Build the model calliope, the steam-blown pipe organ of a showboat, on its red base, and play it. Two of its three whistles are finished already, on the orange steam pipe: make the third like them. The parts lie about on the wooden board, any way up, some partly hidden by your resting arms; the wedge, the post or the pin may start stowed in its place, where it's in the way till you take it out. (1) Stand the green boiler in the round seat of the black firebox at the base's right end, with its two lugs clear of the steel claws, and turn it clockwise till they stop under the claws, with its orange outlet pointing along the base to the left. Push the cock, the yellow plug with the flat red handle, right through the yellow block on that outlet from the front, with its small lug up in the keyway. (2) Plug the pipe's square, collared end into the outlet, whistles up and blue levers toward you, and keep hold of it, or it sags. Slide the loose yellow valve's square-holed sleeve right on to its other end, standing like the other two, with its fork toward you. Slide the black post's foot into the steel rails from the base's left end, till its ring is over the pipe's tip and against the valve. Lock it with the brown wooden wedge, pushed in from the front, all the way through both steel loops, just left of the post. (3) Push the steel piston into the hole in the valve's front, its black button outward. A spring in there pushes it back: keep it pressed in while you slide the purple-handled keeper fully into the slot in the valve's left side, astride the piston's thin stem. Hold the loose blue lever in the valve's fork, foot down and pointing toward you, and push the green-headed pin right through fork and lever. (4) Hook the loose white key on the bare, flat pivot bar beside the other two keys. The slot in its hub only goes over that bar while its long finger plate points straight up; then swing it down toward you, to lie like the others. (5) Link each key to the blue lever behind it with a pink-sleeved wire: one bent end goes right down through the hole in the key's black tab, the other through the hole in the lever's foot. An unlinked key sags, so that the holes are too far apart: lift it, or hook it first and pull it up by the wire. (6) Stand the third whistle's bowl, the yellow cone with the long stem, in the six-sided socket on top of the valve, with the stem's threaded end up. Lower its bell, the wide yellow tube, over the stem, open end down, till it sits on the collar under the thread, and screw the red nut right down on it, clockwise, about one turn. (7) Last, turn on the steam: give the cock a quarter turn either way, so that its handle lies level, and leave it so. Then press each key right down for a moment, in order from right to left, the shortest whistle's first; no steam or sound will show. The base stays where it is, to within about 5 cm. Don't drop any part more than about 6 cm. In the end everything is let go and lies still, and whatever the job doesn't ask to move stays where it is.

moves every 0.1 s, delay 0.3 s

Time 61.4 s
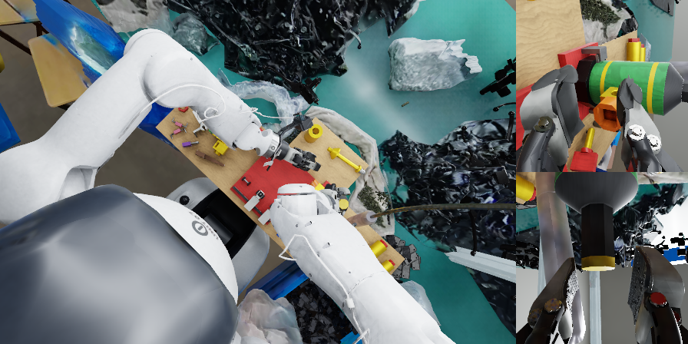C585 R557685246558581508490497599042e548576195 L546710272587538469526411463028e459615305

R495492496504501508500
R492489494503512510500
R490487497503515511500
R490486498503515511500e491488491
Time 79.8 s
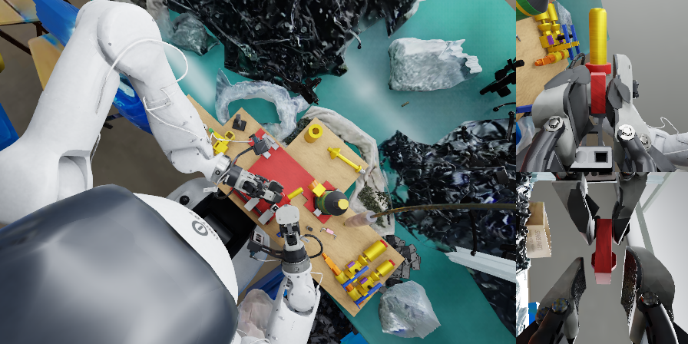C585 R518678246481473594490405471029e500670118 L516678248591504458492404474011e442611318

R499500500500499499471
R499500500500499499471
R500500500500500500483
R500500500500500500489
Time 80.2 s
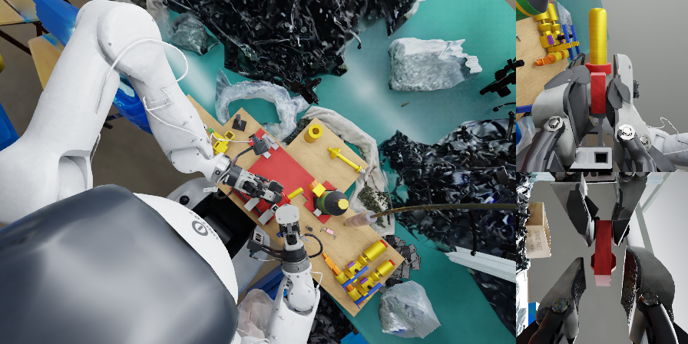C585 R518678246480473594490405471023e500670118 L516678248591504458492404474011e442611318

R500500500500500500489
R500500500500500500489
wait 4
L500500500500500500514
L500500500500500500512
L500500500500500500510
Le504497498
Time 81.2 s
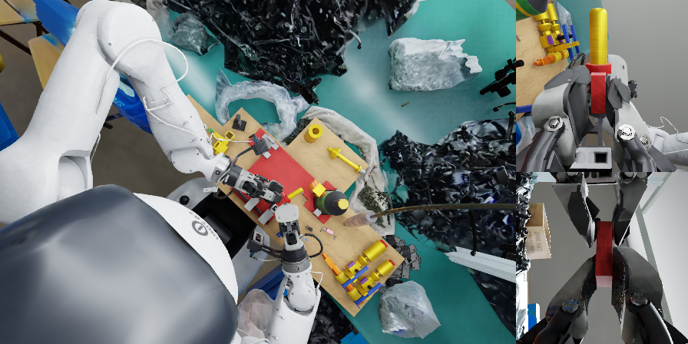C585 R518678246480474594490405471012e500670118 L516678248591504458492404474012e442611318

Le504497498
hold
L495499502
L490499504
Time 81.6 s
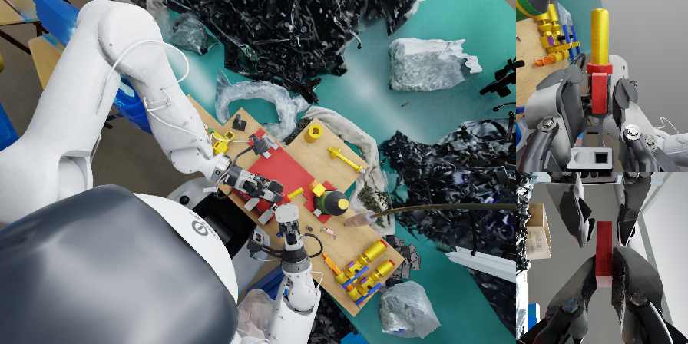C585 R518678246480474594490405471012e500670118 L516678248591504458492404474022e442611317

L489499505
L494499503
L495499502
L494499502
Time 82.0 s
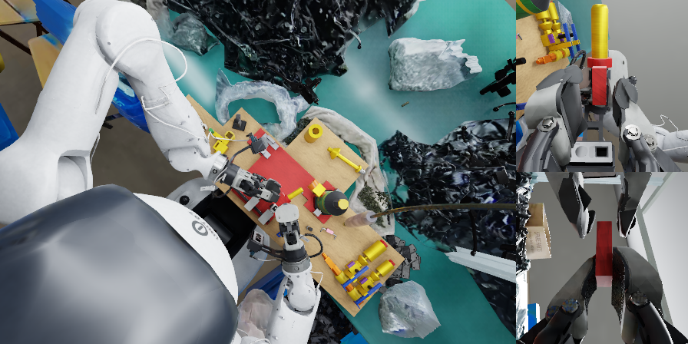C585 R518678246480474594490405471012e500670118 L514678249591504458492404474022e441610318

L493499503e500496500
L493499503e500495500
L492499502
L495499501
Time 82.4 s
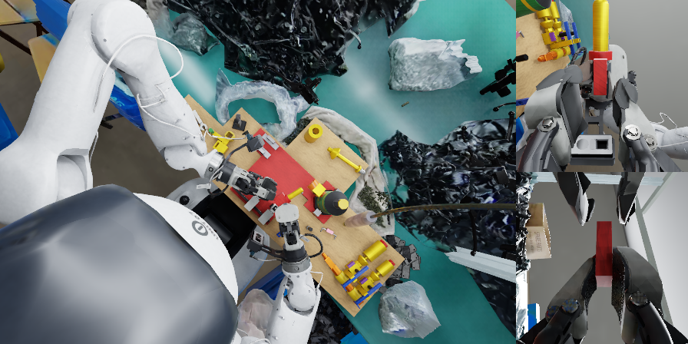C585 R518678246480474594490405471012e500670118 L511678250591504458492404474022e439610319

L498499501
hold
hold
hold
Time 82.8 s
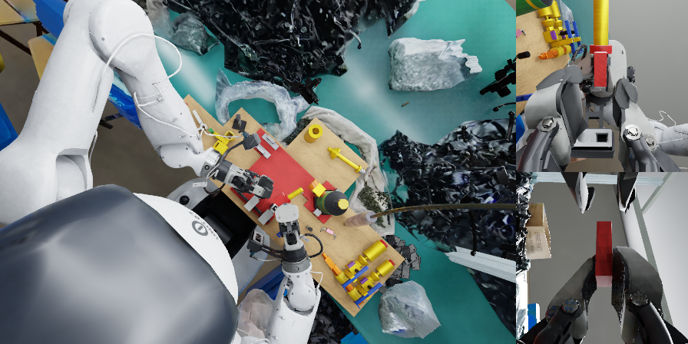C585 R518678246480474594490405471012e500670118 L509678251591504458492404474022e439609319

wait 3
R506500499498498500490 L502501505500500503540
R512499497496497499490 L504502510501500505540
R519499495493495497490 L508503518503500508540
R522498493490492497490 L510505524503499512540
R521496494489492495490 L515505528503499512534e490473497
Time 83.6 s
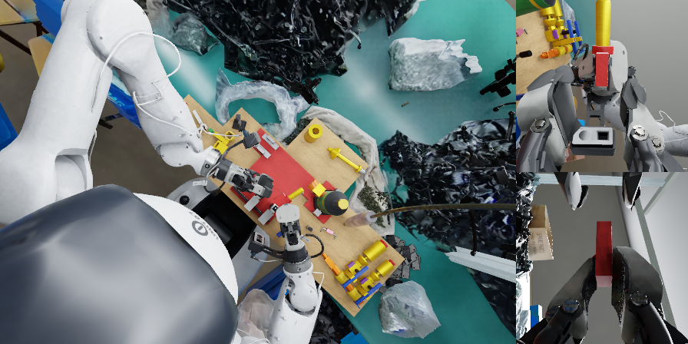C585 R519678246478475595491404473012e502669117 L510678253591506458495403474044e439606318

R517496496490493494490 L519506529502499512520e484482502
R512496497491494495490 L521504529501498510506
R509496498490494494490 L525509517500498508500
R506496499490494493490 L529517509500496509500e507510500
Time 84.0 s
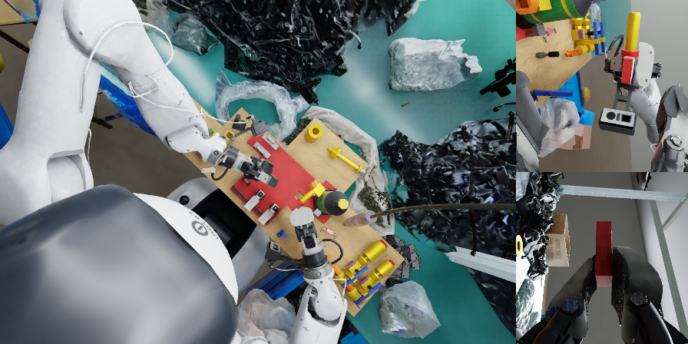C585 R527678243469490594489402486012e514663115 L514682262588524459513405472096e439596316

R505496499491495494490 L528519503499496509500e507515502
R503497500490496494490 L520523498498493503500
R501497501489497493490 L512530492500490498500
R499497501490497493490 L505535487499490499500
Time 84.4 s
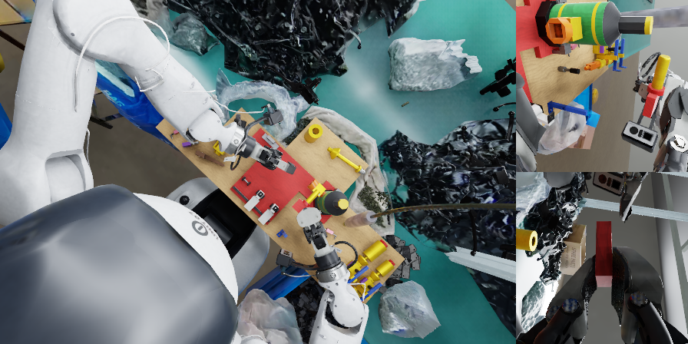C585 R530677243461506592482402499012e523657114 L524687269586537464528408473099e439596316

R499499500488496492490 L502533486497491496500
R499500500485496491490 L501531487497491493500
R498500501484496490490 L498527488497493494500
R498500501484496491490 L498519490498495495500
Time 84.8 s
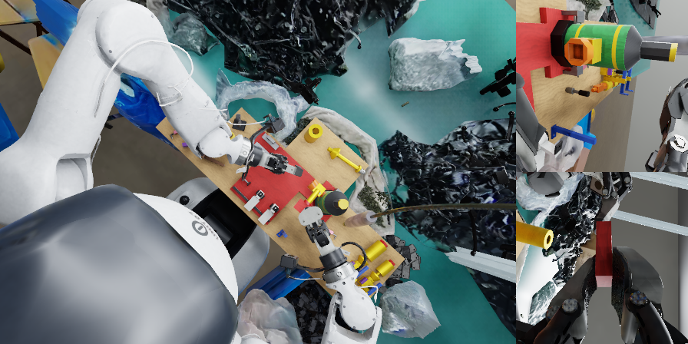C585 R531677243458524588474405513012e530651114 L529698268591534476529407478099e446608315

R498502501484496491490 L499510495499497498500e510513492
R499503501484496490490 L500504497e509501493
R498506500484496490490
R499508499484496490490
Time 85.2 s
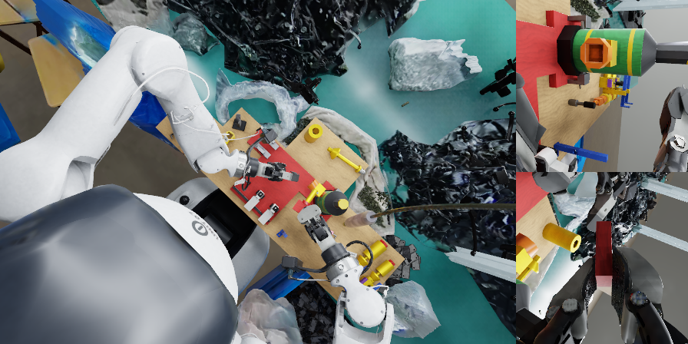C585 R530678243459549577462414534012e541641117 L528707264595526484523404483099e450622312

R500512497483496490490
R500515495482496489490
R500518495483496489490e516452544
R501519496484496489490e512464544 Le505498496
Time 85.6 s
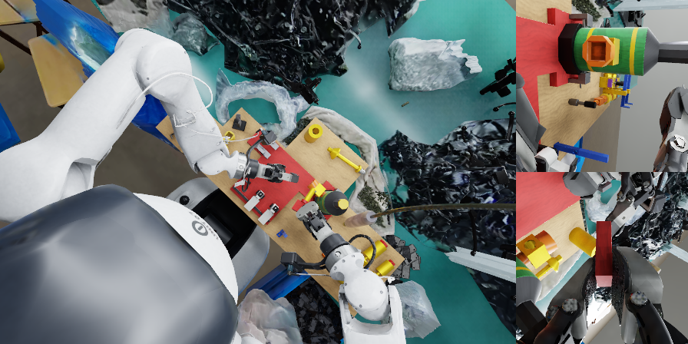C585 R530680243463569562450429550012e554620127 L528707264595526484524404483099e452622311

R501522496485497488490 Le505498496
R501524497486497486490
R500527496487497485490
R501529496489498484490
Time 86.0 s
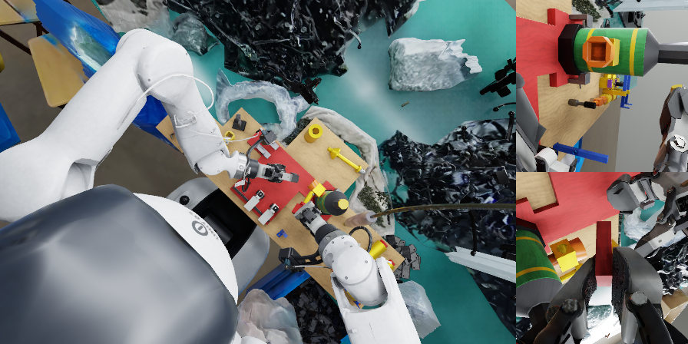C585 R530687241473586542438451561012e561599145 L528707264595526484524404483099e453622310

R500529497492498485490
R497525497494498487490
R497520497496499490490e497495539
R497512498498499495490e494489528
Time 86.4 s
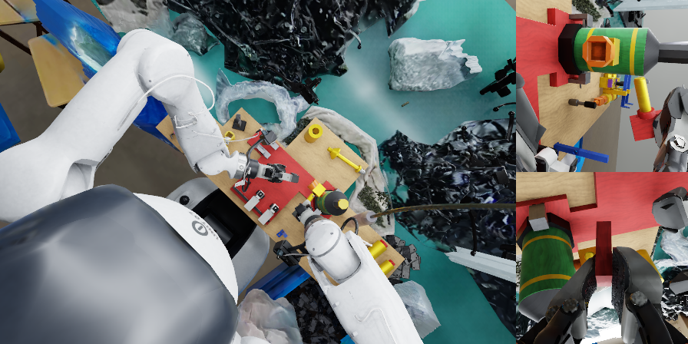C585 R532698241493596527429476566012e563592164 L528707264595526484524404483099e453621310

R501510497498499494490
R503509498499500493490
R499510498498500494490
R498508498499500496490e491492525
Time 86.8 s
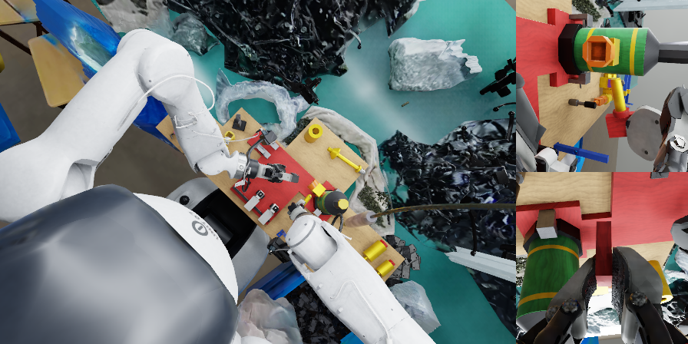C585 R531705240505597523426488567012e563591177 L528707264595526484524404483099e453621310

R499507500499499496490e489487525
R504506498499499495490
R503506499499500495490
R502507499499501496490e492496520
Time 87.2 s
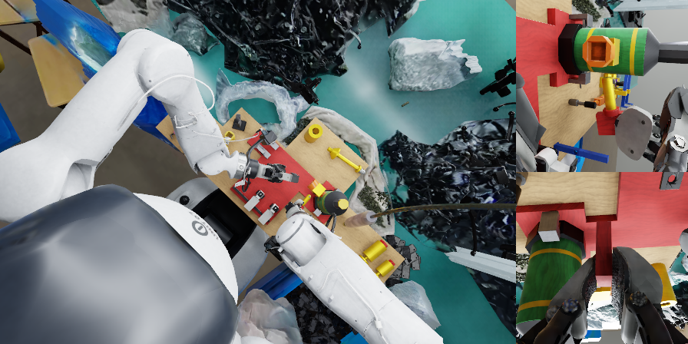C585 R531708240511597522426494567012e562591185 L528707264595526484524404483099e453621310

R500505500e490492519
R503502500
R504500500
R503499501
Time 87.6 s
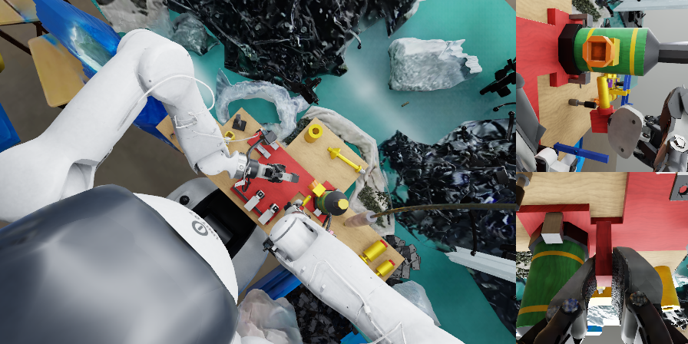C585 R531711240516596521426498567012e559590191 L528707264595526484524404483099e453621310

R502500500
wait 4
R503501501502500497490
R504501503504500495490
R501503501504500495490
R500503501504500496490e496502512
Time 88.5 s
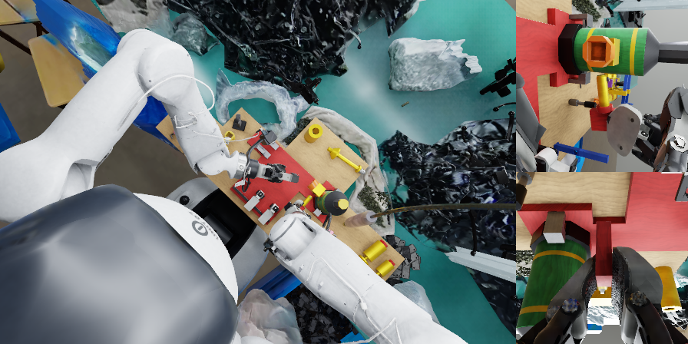C585 R532711240518596522426499567012e558589194 L528707264595526484524404483099e453621310

R500503501503500496490e495501512
R503502501503499495490
R501502500502499497490
R500501500
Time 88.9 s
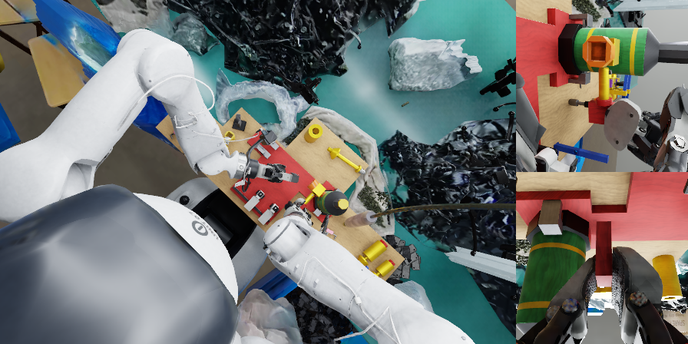C585 R534711242525593528426500568012e557590196 L528707264595526484524404483099e453621310

R501501501
R501500502
R502500502
R502500503
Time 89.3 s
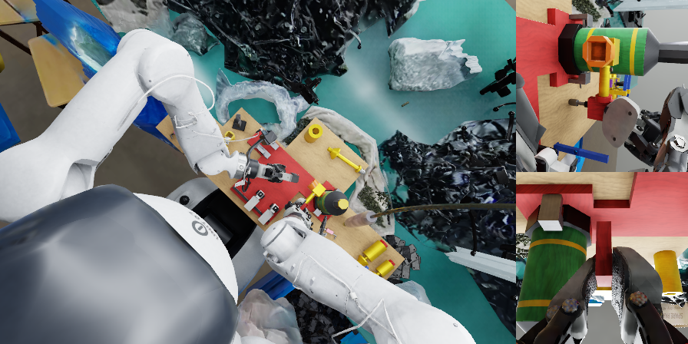C585 R534712242528591530426501567012e557591198 L528707264595526484524404483099e453621310

R503499504
R504499505
R505499506
R506498507
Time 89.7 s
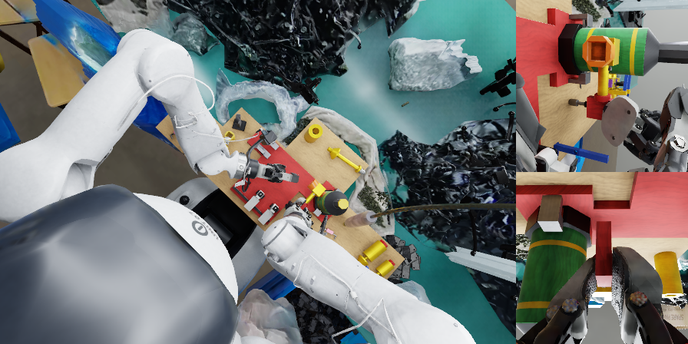C585 R534712242528591529426501567012e557591198 L528707264595526484524404483099e453621310

R505498506
R505498506
R502499503e497496503
R501499503e497496503
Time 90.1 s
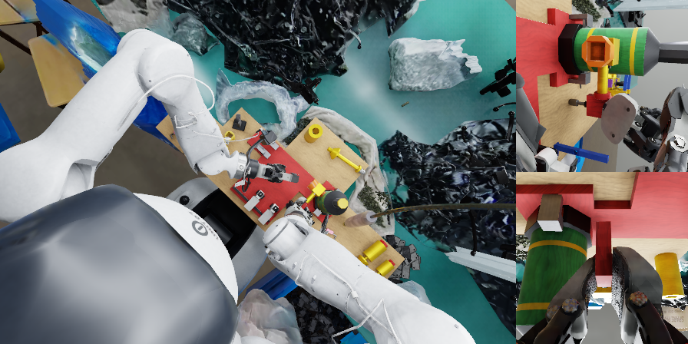C585 R535712243528592529426501567012e557591198 L528707264595526484524404483099e453621310

R501499502
R501499502
R501499502
R500499502
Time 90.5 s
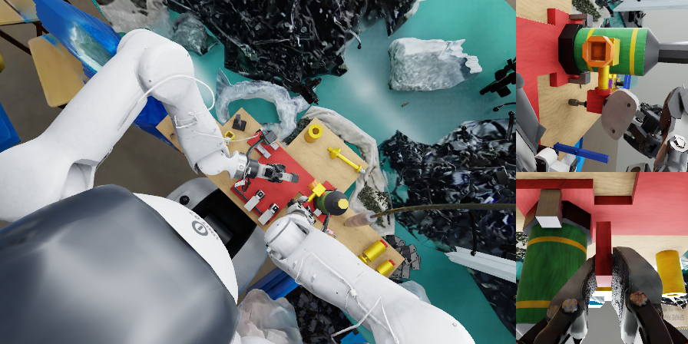C585 R536712243528591530426501567012e556590199 L528707264595526484524404483099e453621310

R500499502
R500499502
R500499502
R500499502
R500499502
R503499504
R505499506500500501490
R505499506
R506499506
R505500505
R506500505501500501490
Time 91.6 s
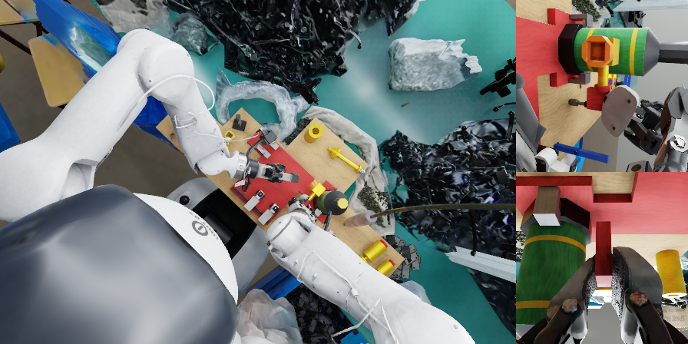C585 R537712244527592529426501567012e556590199 L528707264595526484524404483099e453621310

R504500504
R502499502
hold
hold
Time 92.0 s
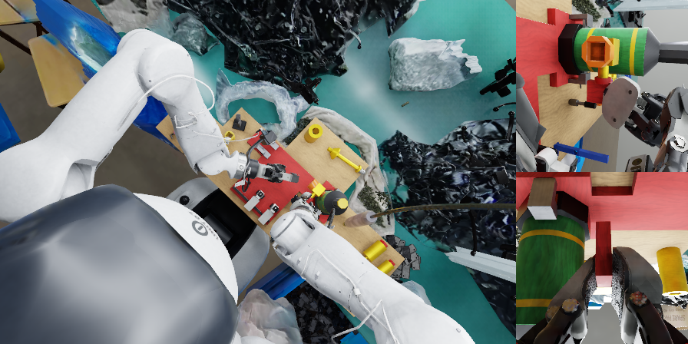C585 R539712246527592530426500567012e556589198 L528707264595526484524404483099e453621310

hold
R503500502
R504500504
R506500506
R505500505
R505500505
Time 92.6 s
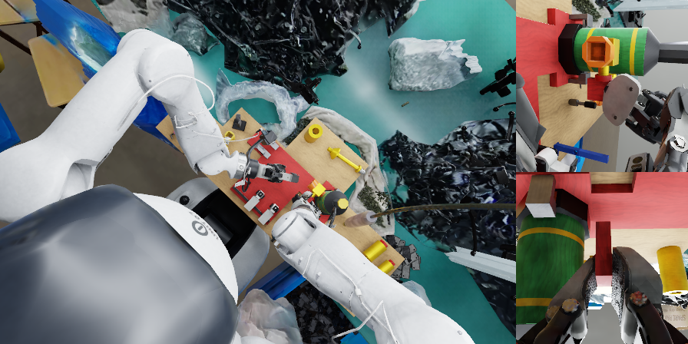C585 R539712247526592530426499567012e556589198 L528707264595526484524404483099e453621310

R505500505
R504500504
R502500502
R502500502
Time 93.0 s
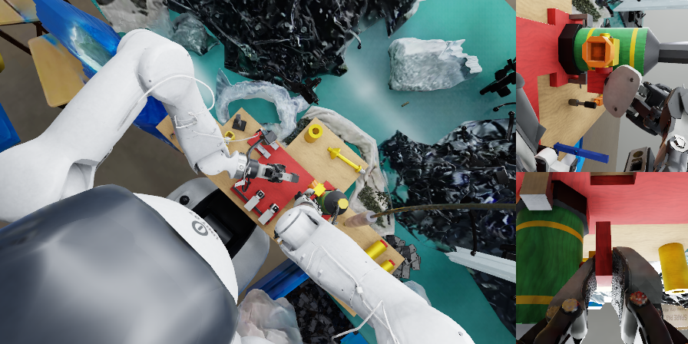C585 R541712249526592530426499567012e556589198 L528707264595526484524404483099e453621310

R502500502
R502499502
R502499502
R502500502
R502500502
R502500502
R502500502
R502500502
R502500502
R502500502
R502500502
R501500501
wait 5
R501500500500500500514
R501500500500500500510
R501500500500500500508
hold
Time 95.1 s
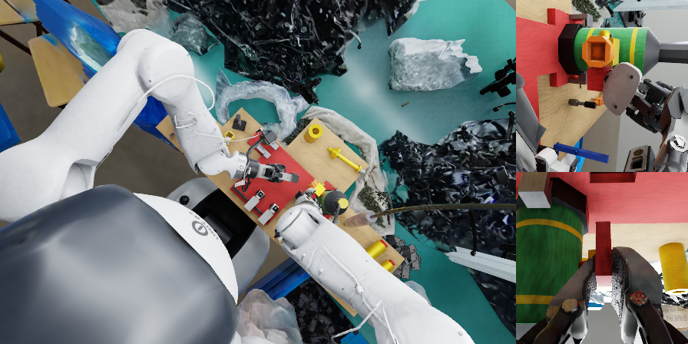C585 R541712249526592530426499567012e556589198 L528707264595526484524404483099e453621310

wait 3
R499493498
R498486496
R495482495
R494482494
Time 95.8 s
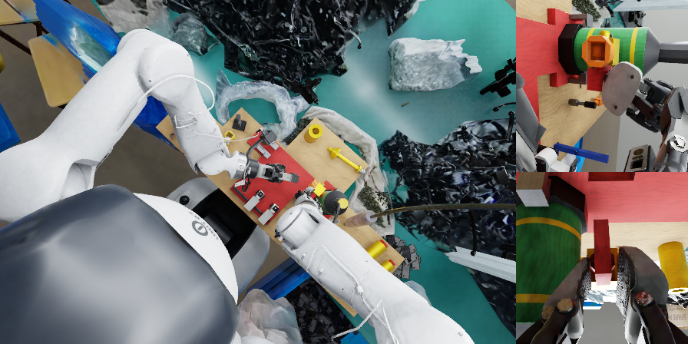C585 R542712250526592530426499567020e556588198 L528707264595526484524404483099e453621310

R495489496
R497496497
R498500497
R498501497
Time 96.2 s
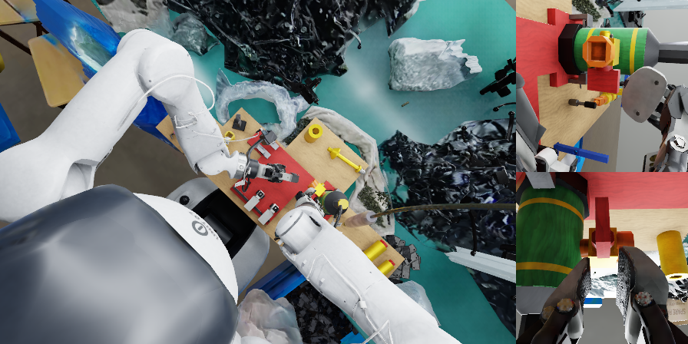C585 R541705249526592530426499567020e555584194 L528707264595526484524404483099e453621310

R498501497
R498501497
R498501497
R498501497
R498501497
R498501498
R499501499
hold
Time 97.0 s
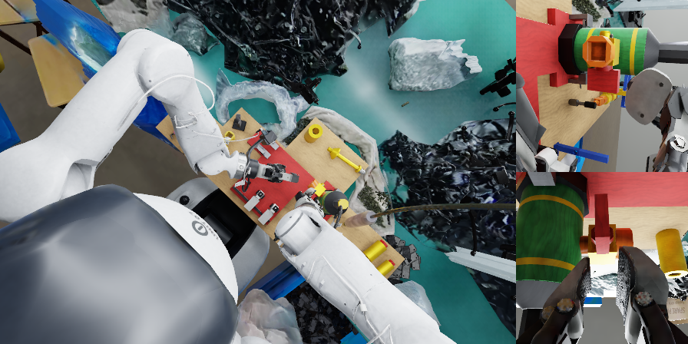C585 R540705248526592530426499567020e554583194 L528707264595526484524404483099e453621310

hold
R500498495498499502540
R502496491497498504540
R507491483496498507528
R510489476494498509509
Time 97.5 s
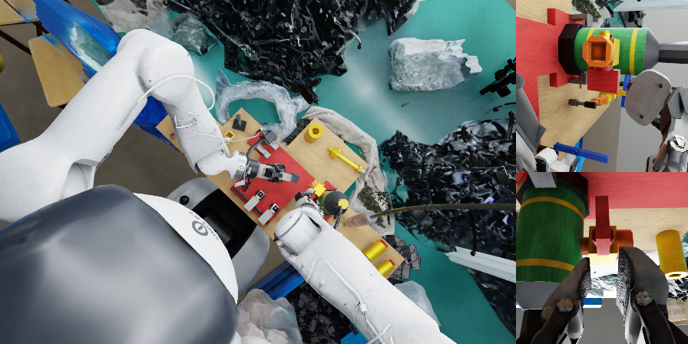C585 R540705248525592529426499567026e554582193 L528707264595526484524404483099e453621310

R515488472492500509500
R517488470492501509500
R518489473493502508500
R519492472493503507500
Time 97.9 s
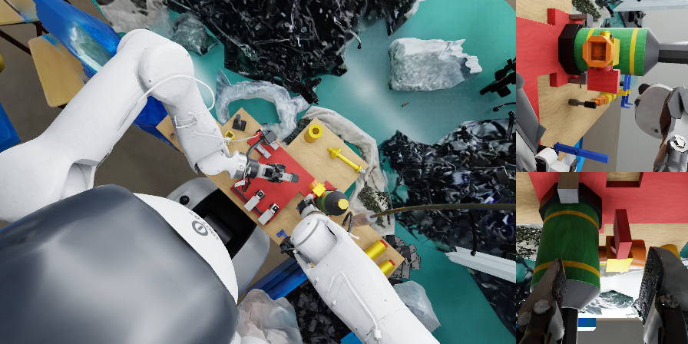C585 R541702240513597522423496564060e554577184 L528707264595526484524404483099e453621310

R521494471493503507500
R521495471493503507500
R523497471492503507500
R525499471492503508500
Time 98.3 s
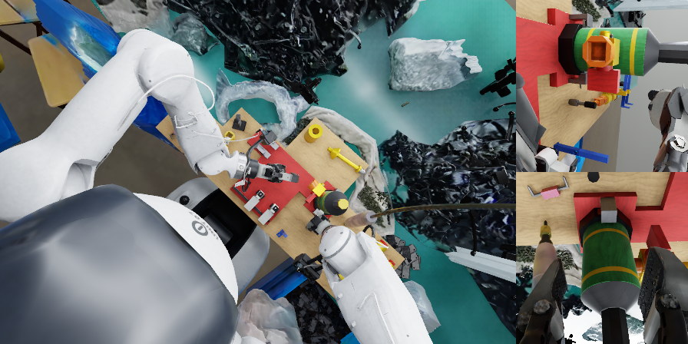C585 R547699227501599510425494566060e551573174 L528707264595526484524404483099e453621310

R525501472492504507500e505506492
R526504473492503507500e508509496
R526507474492502508500
R527508474491503507500
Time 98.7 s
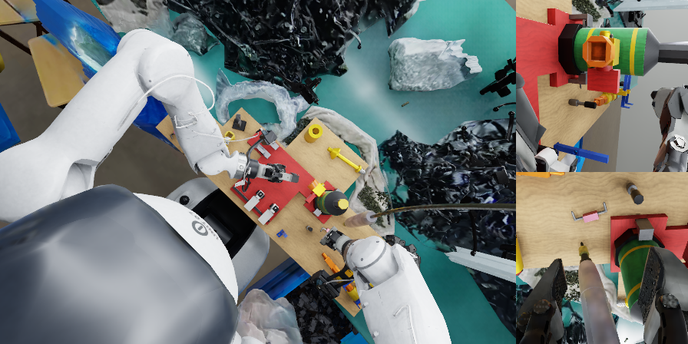C585 R555698215489599499428493569060e551572170 L528707264595526484524404483099e453621310

R527512476491503507500
R527516477491502507500
R527517478491502507500
R525522481490502507500
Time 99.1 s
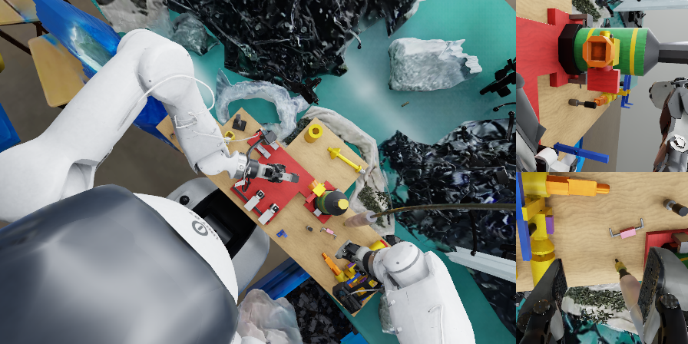C585 R564700205477597488431493572060e555577171 L528707264595526484524404483099e453621310

R524526485490502507500
R520527488491502507500
R512517493495502504500
R507516496496502503500
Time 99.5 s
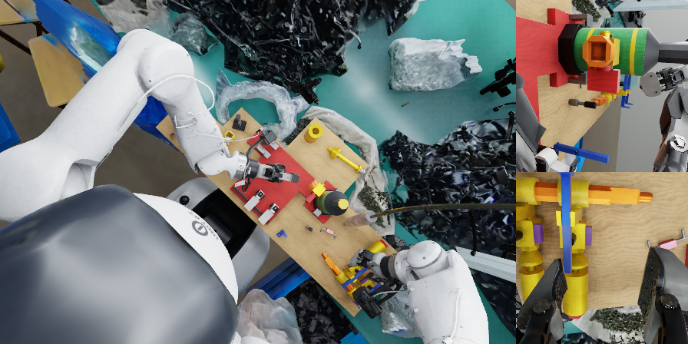C585 R574707197467591476433495574060e561587177 L528707264595526484524404483099e453621310

R506517498496502504500
R506518498496501503500
R505515499497501502500
R504511500498501502500
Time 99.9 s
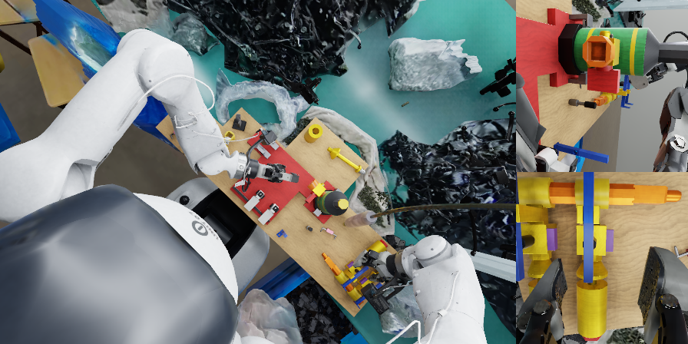C585 R579714195460587470436497577060e565598183 L528707264595526484524404483099e453621310

R503509499498501502500
R502508500
R501507501499501501500
R501506501499501501500
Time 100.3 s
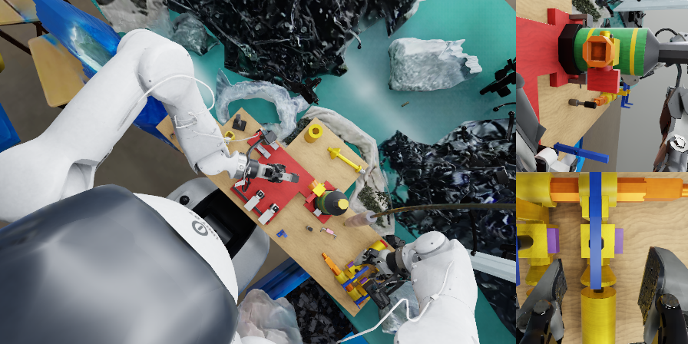C585 R581719194456584467437498578060e566606187 L528707264595526484524404483099e453621310

R501506501499501501500
R501507501499501502500
R501504501e499507508
R501502500e498502506
